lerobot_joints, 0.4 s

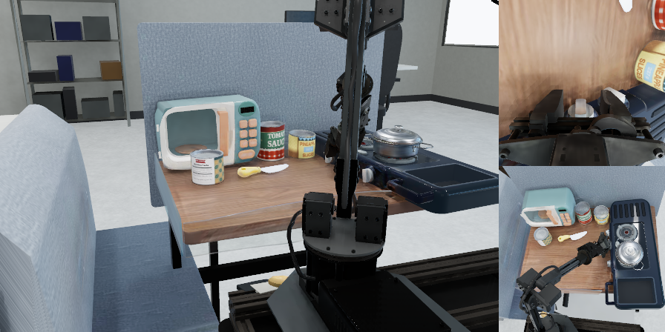R joints -30 20 17 37 24 25, 373 -166 24, 56 -6 -83, 83 11 55, 40. Camera -432 226 290, 92 -23 -30, -24 -97 0
{"j1.pos": -29.5, "j2.pos": 19.7, "j3.pos": 17.4, "j4.pos": 37.1, "j5.pos": 24.5, "j6.pos": 25.0, "grip.pos": 71}

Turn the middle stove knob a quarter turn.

{"j1.pos": -26.8, "j2.pos": 19.0, "j3.pos": 16.1, "j4.pos": 24.5, "j5.pos": 27.3, "j6.pos": 38.1, "grip.pos": 73}
